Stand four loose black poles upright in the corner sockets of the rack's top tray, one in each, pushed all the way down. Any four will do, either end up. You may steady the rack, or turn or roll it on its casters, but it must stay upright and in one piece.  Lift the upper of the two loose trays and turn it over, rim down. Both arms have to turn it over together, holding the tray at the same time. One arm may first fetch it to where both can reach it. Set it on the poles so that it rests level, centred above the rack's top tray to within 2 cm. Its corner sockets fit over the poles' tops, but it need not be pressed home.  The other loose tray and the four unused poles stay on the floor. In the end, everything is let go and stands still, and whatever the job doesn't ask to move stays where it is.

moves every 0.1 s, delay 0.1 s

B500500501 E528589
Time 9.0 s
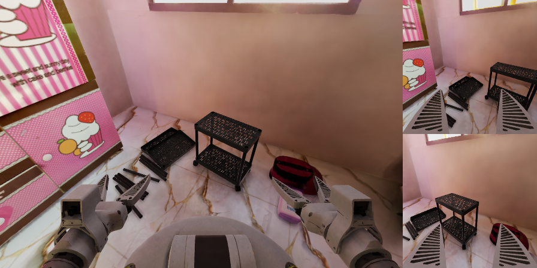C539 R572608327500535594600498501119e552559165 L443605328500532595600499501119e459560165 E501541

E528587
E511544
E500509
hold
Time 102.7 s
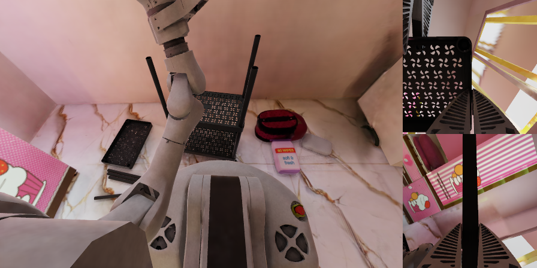C555 R480476341401511504491408539036e604535304 L467489372476412540531533589003e449599271 E505556

R508471484512488505490 L493455483513488503497
R506478488509491504490 L494467485509490503497
R504483490507493503490 L496475487506492502497
R503491494504496501490e499491502 L498486493504496501537
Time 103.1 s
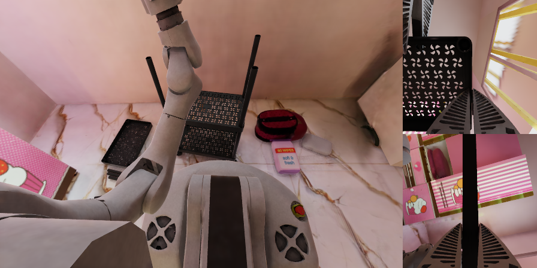C555 R483467336401506490492403522036e597533308 L464474367475406522515519597003e451594282 E505556

R502495497e504493499 L499494497502499501537
R502495500 L501499500500500501526
R501496500 L501499500500500500505
R501497500
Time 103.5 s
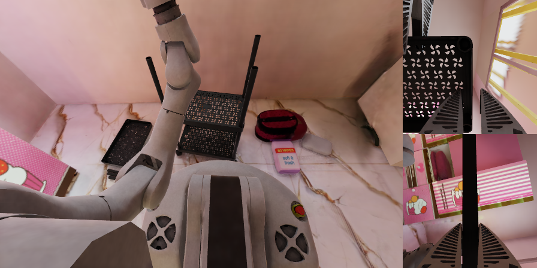C555 R483466335401506488491402520036e597531309 L464471365475405519512517598039e450593284 E505556

R501498499
R500498499
R500497499
R500497499
R500498499
R500498499
R500497499
R500498499
R501498499
R500498499
R500498500
R500498500
R501497499
R501497499
R500498499
R500497499 L503514497
R501497499 L507527494
R501498499 L483533498493507498500
R500497499e508495496 L456533502487515496500
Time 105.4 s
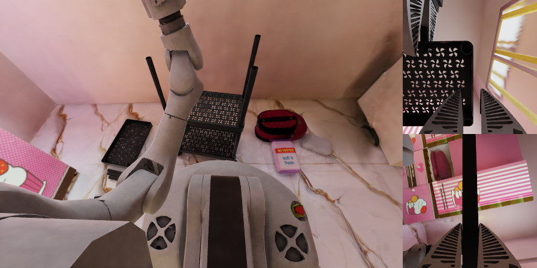C555 R483466335401506488491402520036e597531309 L464477364475406521514518597039e449595279 E505556

R500503504500502501490e513497493 L446530499485519496500
R502506509501504501490 L448528498483521497500
R501516516501507500490 L458536493483522497500
R499524522500510499490 L470546488483522497500
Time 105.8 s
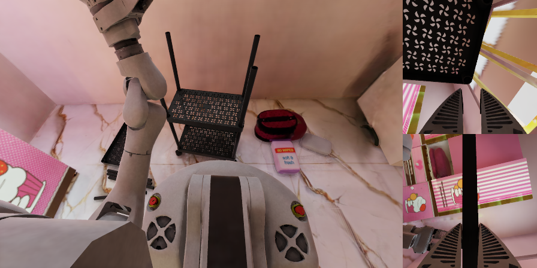C555 R483468337401506492493402519036e601531306 L441490365477415548541536584039e433600254 E505556

R499534529500513499490 L478557487482522497500
R499540534501515499490 L483562485481522497500
R501550539501520499490 L488567484481522496500
R503556541501524499490 L491569482482522496500e476453426
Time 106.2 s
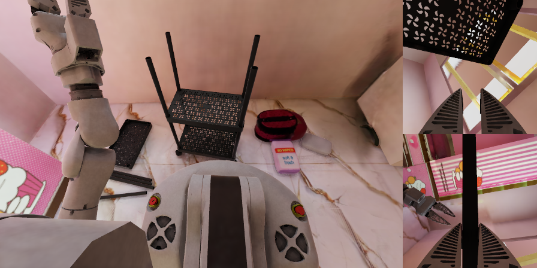C555 R482481349401507512495402517036e608537300 L428511360490432572566550556039e417591220 E505556

R508560538501526498490 L490571483482522496500
R511559535502527498490 L488572483481522496500
R514555527502528498490e515523471 L488570482481521496500
R516553521502528499490e505524482 L488569482482521496500
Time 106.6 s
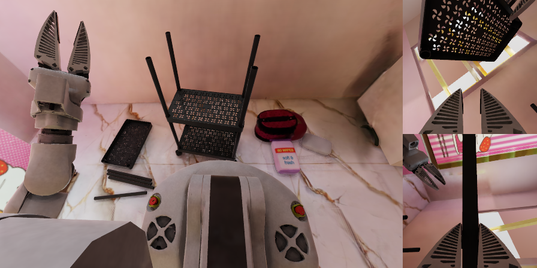C555 R484503364412508548498401514036e618546288 L422539354511452587582554519039e406572199 E505556

R518546512502528499490 L487569482482522496500
R520543506502527499490 L486567482483521496500
R523533498503528500490 L486566482483521497500e467471528
R526525493504529500490e447521540 L486566482483522497500
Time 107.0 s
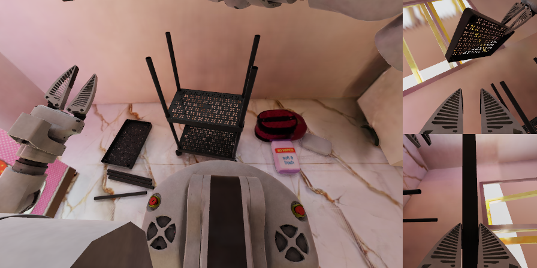C555 R491524370437509577499401511036e616554286 L416567347535473590586547480039e393556200 E505556

R530519490507529501490e420581508 L487557485485519497500
R521519486504525502490e393629464 L494529493492510500500
R527538480502532503490e335671395 L494525494493510499500
R536562478501540503490e328667360 L492530491492512497500
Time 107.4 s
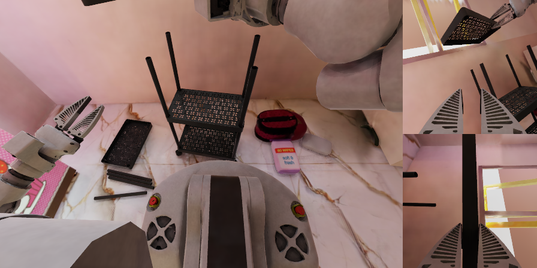C555 R494523370450503586498400502035e604563289 L412588341554488583581536453039e385551214 E505556

R562587486498553502490e330644330 L490530494493511499500e498513526
R576611495494555501490e357611320 L492520498495508499500e501513518
R577626494491553499490e383579321 L493514500496505499500
R563628489489542497490e414550342 L496505501
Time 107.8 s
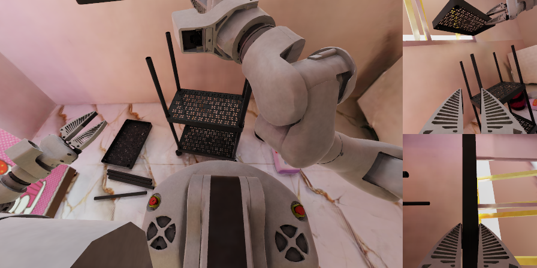C555 R496529368468491594505400492035e579593269 L409600338565495576573528438039e384555223 E505556

R541617484489529496490e446525375 L497499502
R518587485491514496490e475507422 L498498502
R504547493495504499490 L499498502
R504514499 L499498501e497496506
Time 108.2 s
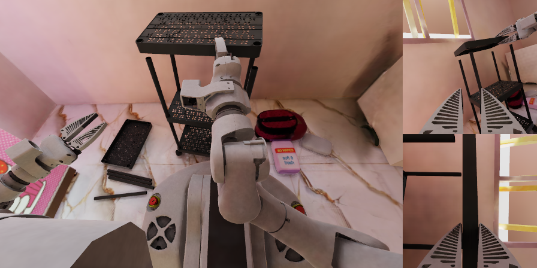C555 R508562365498500600500400500035e562604233 L409601338566496575573528437039e384556225 E505556

R503506500 L499498501e497496505
R501502500 L498497501
R501502500 L497497501
R501502500 L498497502
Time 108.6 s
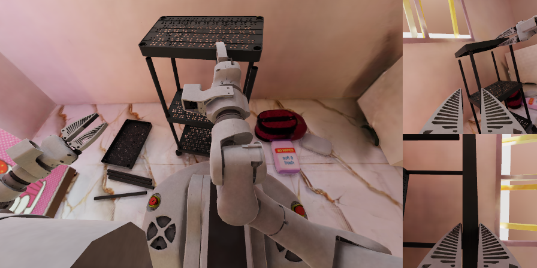C555 R509565365499501600500400500035e562604232 L409601338567496574572527437039e383555226 E505556

R501502500 L498496502
R501502499 L498496502
L498497501
L498496501
L498496501
L498496501
L498496502
L498496502
L499497501
L499497501
L499497501
L499497501
R501501499500499502490 L499497501
R502502498 L499498501
R502502498
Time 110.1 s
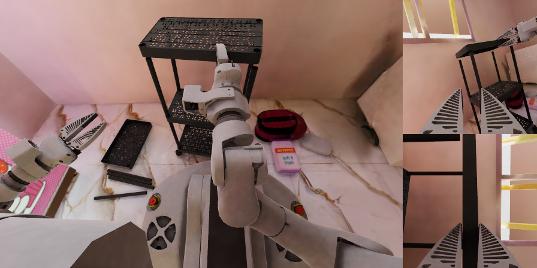C555 R509565364498501600501400501035e563604231 L409601338566495575573527437039e383555226 E505556

R500503499
R500503500
R500503500
R500502500
